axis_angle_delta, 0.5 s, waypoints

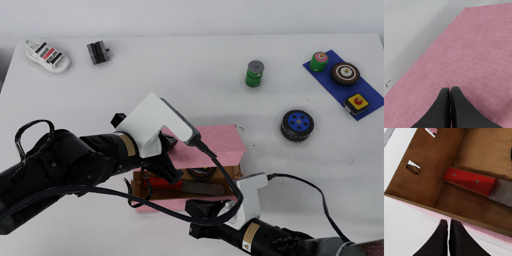R 193 15 69, 49 74 -45, 40 -65 -64, 0. L 273 55 177, 49 -44 -75, -71 -71 -4, 0. Camera 5 1 706, 49 2 -87, 1 -100 -2

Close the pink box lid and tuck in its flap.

right position: 0.0 0.0 0.0
left position: -0.9 -0.3 -3.2; rotation: 0.54 0.75 -0.39 3.6
